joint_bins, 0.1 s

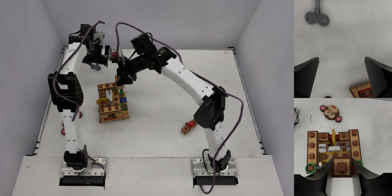R joints 43 121 124 -46 -43 -31, 313 137 270, -11 86 -50, 99 14 2, 31. L joints -2 128 120 -53 6 9, 520 279 132, 46 -10 -88, -16 -99 3, 89. Camera -167 21 965, 49 -1 -87, 0 -100 1

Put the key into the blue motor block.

130 127 123 133 128 129 0 132 133 128 134 131 135 245
